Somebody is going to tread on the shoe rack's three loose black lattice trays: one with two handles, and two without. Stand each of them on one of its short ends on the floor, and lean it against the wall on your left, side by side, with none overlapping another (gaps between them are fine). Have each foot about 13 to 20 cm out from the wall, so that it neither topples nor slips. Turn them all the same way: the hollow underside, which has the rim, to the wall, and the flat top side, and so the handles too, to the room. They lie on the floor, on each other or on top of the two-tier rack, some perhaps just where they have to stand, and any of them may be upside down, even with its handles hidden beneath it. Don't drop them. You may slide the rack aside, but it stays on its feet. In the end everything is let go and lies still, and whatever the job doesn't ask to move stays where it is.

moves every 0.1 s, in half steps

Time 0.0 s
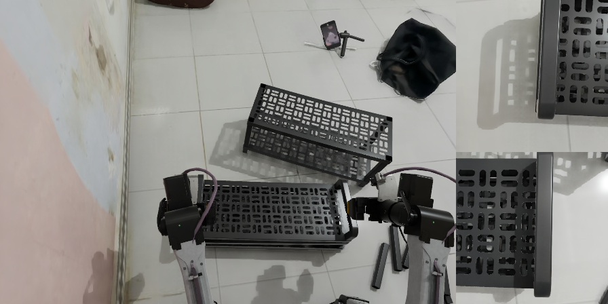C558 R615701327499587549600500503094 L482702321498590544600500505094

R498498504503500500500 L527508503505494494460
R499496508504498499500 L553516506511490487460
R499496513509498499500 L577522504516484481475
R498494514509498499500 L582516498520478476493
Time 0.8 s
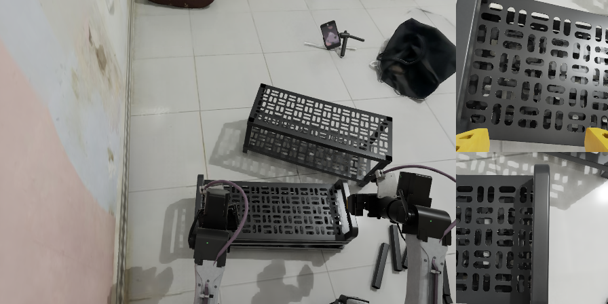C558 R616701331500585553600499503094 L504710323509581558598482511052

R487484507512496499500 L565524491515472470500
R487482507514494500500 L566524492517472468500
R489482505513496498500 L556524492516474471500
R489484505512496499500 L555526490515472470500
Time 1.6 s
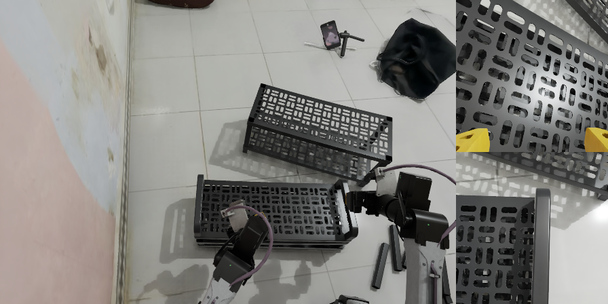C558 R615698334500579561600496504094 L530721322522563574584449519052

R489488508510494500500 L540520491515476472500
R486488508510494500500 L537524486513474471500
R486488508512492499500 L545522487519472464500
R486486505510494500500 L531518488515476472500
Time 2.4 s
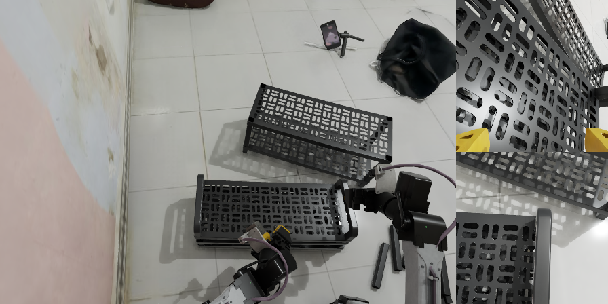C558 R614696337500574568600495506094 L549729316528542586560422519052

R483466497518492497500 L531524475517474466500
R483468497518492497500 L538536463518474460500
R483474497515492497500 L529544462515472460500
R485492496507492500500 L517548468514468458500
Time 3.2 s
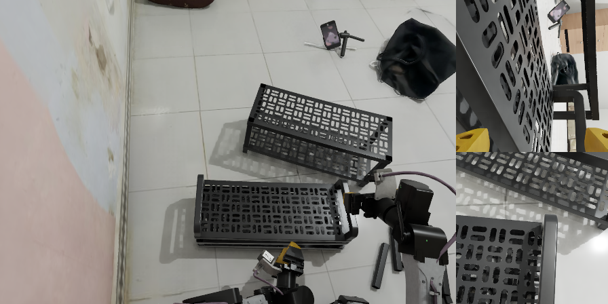C558 R611694334498569573599493509094 L563741307523518596520403513052

R482450420518496497500 L488522501506480484500
R485458420516498498500 L488520501503484488500
R484464423513498498500 L491516501503488488500
R488474445510498497500 L493510500503492490500
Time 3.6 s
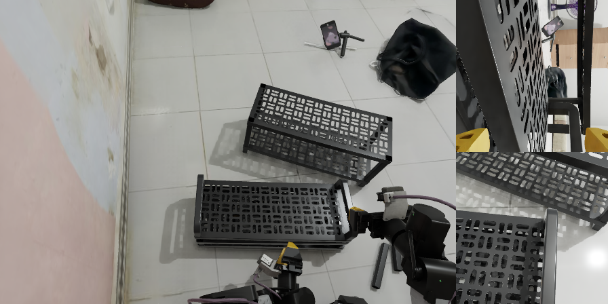C558 R609686320499561579599491509094 L562744307517514598510401512052

R489476444512498499500 L493510500502492496500
R491474435513500498500 L493510500502492496500
R490472421516500498500 L495510503503492493500
R491476440513500498500 L497506502503494493500
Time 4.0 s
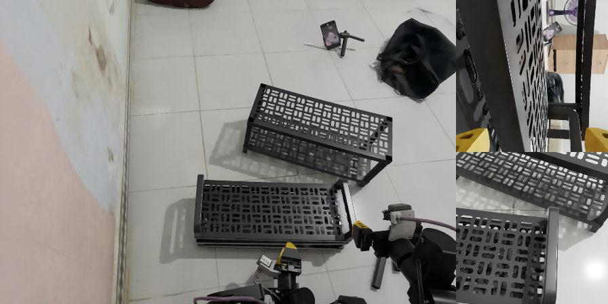C558 R607681308498554584599489509094 L562746308514513598507401512052

R494482443510500500500 L495506503502494496500
R495488445507502500500 L493506505501494494500
R494484440512502499500 L495508506501492494500
R496480449512502499500 L496506505503494493500
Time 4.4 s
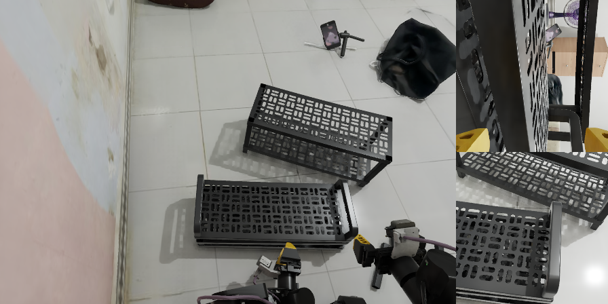C558 R605681300497552585599488510094 L562747308514512598504401512052

R501484457510504500500 L496502505504494495500
R502484464510506500500 L493502505502494499500
R502482464510506500500 L493502505
R498482467510502500500 L493500505
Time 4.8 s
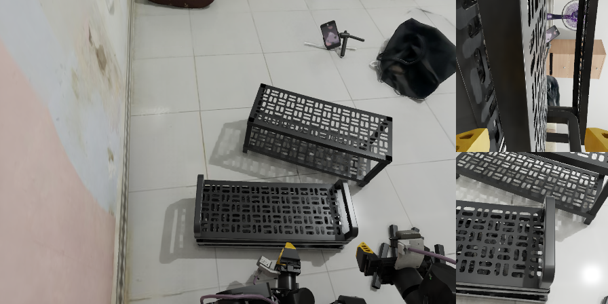C558 R607681295501551586599488506094 L562748308513512598503401511052

R489480471512496499500 L495500506500494497500
R487478472512494499500 L495500506500494497500
R489480471512494499500 L495500506502494496500
R491482474510496497500 L495500506502494499500
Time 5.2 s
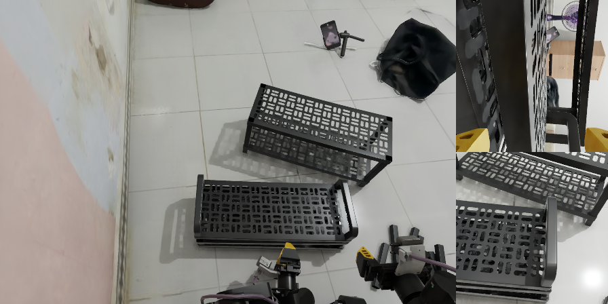C558 R606680292500549587599488506094 L562748308513512599502401511052

R495482476509498499500 L495500506
R497484482507500500500 L495498506
R498484487507500500500 L496498505
R498482487509500499500 L496498505
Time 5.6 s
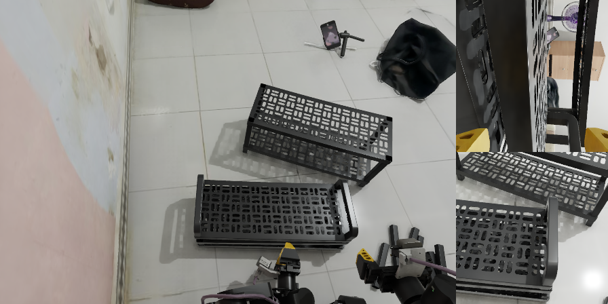C558 R605680291500548588599488507094 L562748308512511599502401511052

R498482487508500497500 L496496505
R498482487506500498500 L496496505
R496482488507498500500 L497496507
R495482489507496500500 L497496507
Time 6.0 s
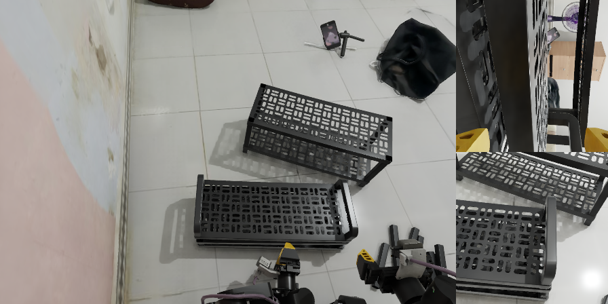C558 R605680291500548588599488507094 L562749308512512599503401511052

R496484491507498500500 L497496507
R499484491507500500500 L498496504
R500484490507502500500 L498496504
R500484490507502500500 L498496504
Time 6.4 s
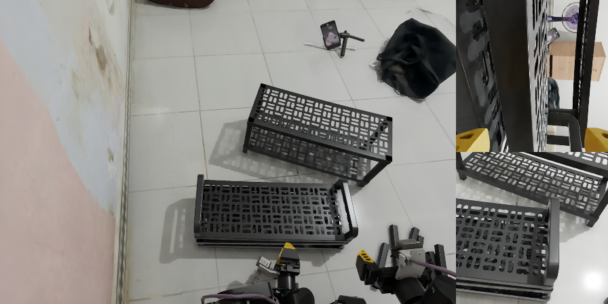C558 R605680291499548588599488508094 L562749308512512599503401511052

R500484490507502500500 L499496506
R500484490507500500500 L499496506
R499484491507500500500 L499496506
R500484490507502500500 L499496506
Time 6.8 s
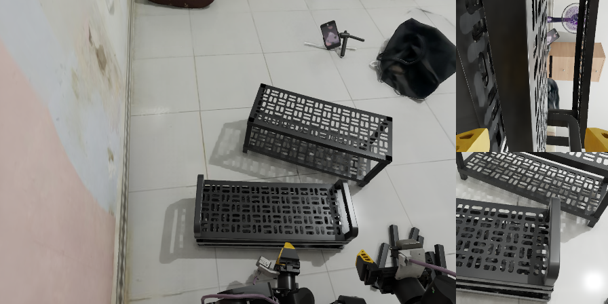C558 R605680291498548588599488509094 L561749308512511599502401511052

R500484490507502500500 L499496506
R500484490507502500500 L499496506
R500484490507500500500 L501496504
R500484490507500500500 L500496503
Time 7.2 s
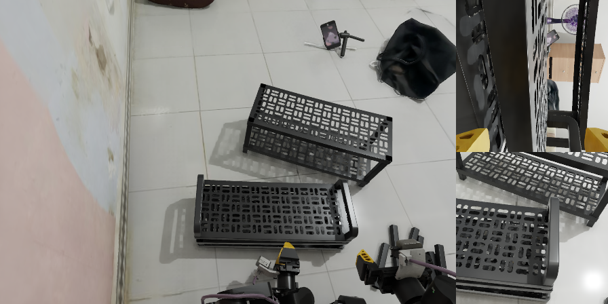C558 R605680291498548588599488508094 L561748309511511599502401511052

R500484490507502500500 L502496503
R503484490507504500500 L502496503
R500484490507502500500 L502496503
R499484491507502500500 L502496503
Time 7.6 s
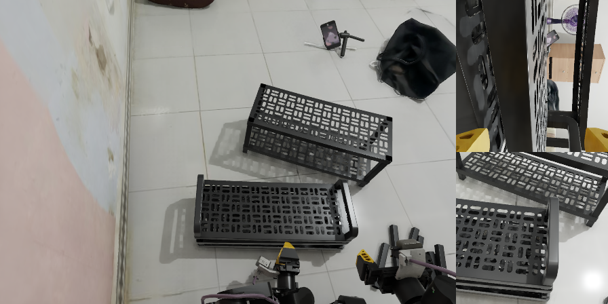C558 R605680291499548588599488508094 L561748309511511599502401511052

R499484491507502500500 L502496503
R496484491507498500500
R493484490506496498500
R496484491506498498500
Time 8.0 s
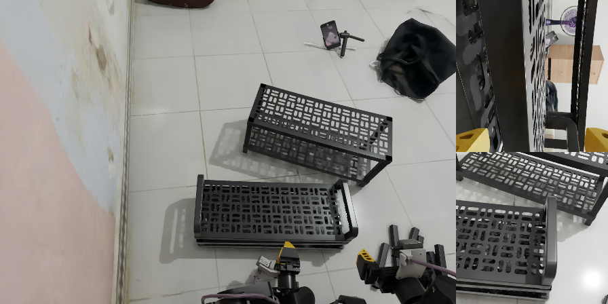C558 R606680291501548588599488506094 L561748309510511599502401511052

R496484491506498498500
R495484489507496500500
R496484491507496500500
R497484490506498498500
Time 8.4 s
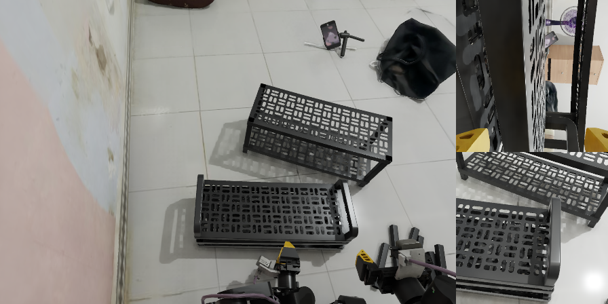C558 R605680291498548588599488509094 L561748309510511599502401511052

R503484490507504500500
R503484490507504500500
R500484490507502500500
R500484490507502500500
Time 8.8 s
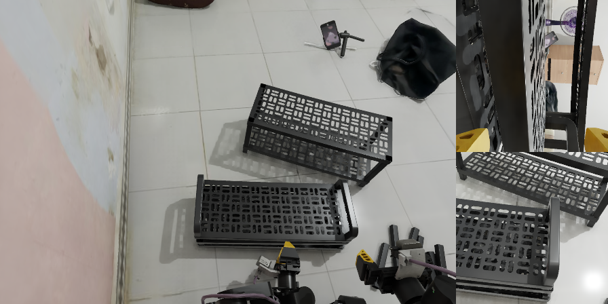C558 R605680291499548588599488508094 L561748309510511599502401511052

R500484490507502500500
R500484490507502500500
R500484490507500500500
R500484490507500500500
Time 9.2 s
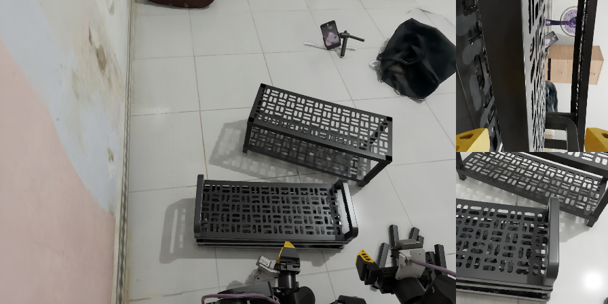C558 R605680291498548588599488508094 L561748309510511599502401511052

R500484490507502500500
R503484490507504500500
R500484490507502500500
R500484490507502500500
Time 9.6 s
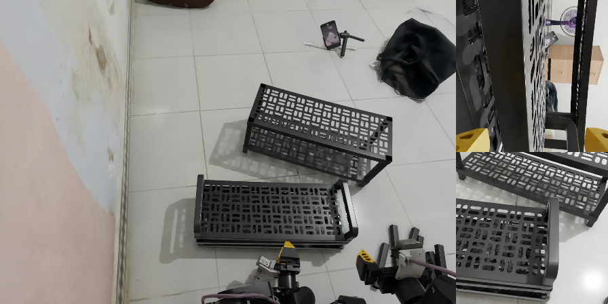C558 R605680291499548588599488508094 L561748309510511599502401511052

R500484490507502500500
R499484491507500500500
R497484490507500500500
R497484490507500500500
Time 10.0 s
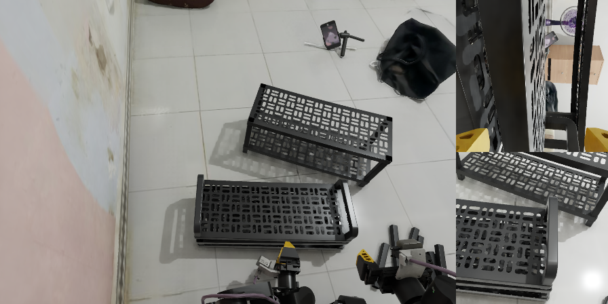C558 R605680291500548588599488507094 L561748309510511599502401511052

R497484490507500500500 L500508500
R497484490507500500500 L500514503
R497484490507500500500 L500516510
R496484491507498500500 L499514516
